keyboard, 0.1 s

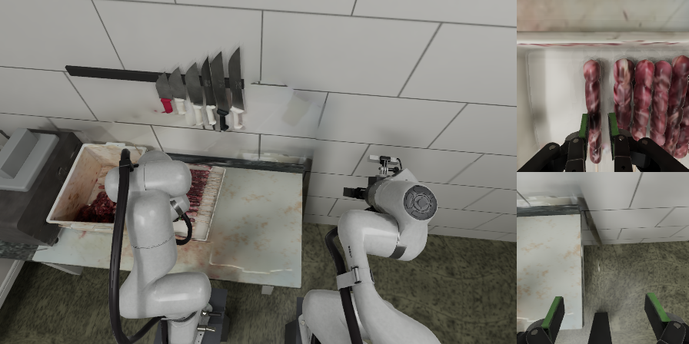R 353 799 413, 5 86 51, 100 0 -9, 91. L -375 1318 546, 1 100 -1, 14 1 99, 26. Camera 1356, 1 85 52, 100 -2 0

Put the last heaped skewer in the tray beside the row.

L> r20 z40
